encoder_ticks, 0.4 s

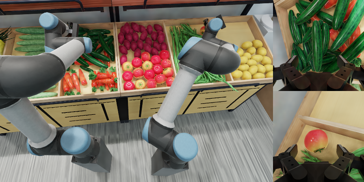R joints -208 -41 70 -167 -83 39, 886 -527 780, 72 -24 -65, -66 -52 -54, 85. L joints -176 -80 110 -155 -94 97, 629 403 849, 57 -4 -82, -81 7 -58, 85. Camera -171 -18 1539, 53 1 -85, 5 -100 2
-317,1576,2840,147,1106,2497,85,41,1138,3296,290,974,3148,85

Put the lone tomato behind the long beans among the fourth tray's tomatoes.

-303,1605,2786,201,1067,2486,85,41,1138,3296,290,974,3148,85
